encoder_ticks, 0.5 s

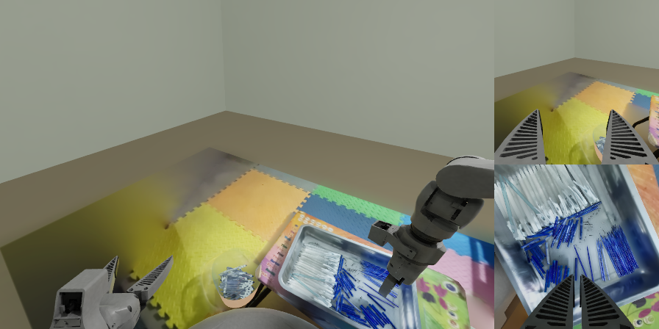R joints 60 -83 -130 -117 86 -70 -3, 353 -380 74, 1 1 -100, 56 -83 0, 10. L joints 126 -18 -6 -164 5 16 -19, 336 271 231, 93 3 -35, 3 -100 -1, 119. Base. Camera 35 25 676, 87 0 -50, 0 -100 1
2731,1103,570,711,3025,1247,2013,10,3479,1838,1975,188,2108,2235,1836,119,0,0,2048

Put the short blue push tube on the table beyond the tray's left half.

2785,1099,513,709,3050,1243,1990,11,3479,1838,1975,188,2108,2235,1836,119,0,0,2048
